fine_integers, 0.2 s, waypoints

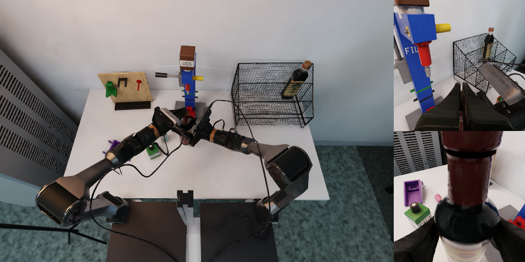R 315 30 173, 47 80 -38, 87 -50 2, 62. L 317 38 294, 70 -70 -18, -71 -71 -1, 0. Camera -110 0 965, 46 -2 -89, 0 -100 2
31525,3033,17336,-19256,-11283,-13071,6165,31712,3753,29398,19333,-8144,16251,0

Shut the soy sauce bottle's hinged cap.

31524,3034,17338,-19252,-11297,-13091,4774,31427,2975,29483,19350,-8099,16343,0
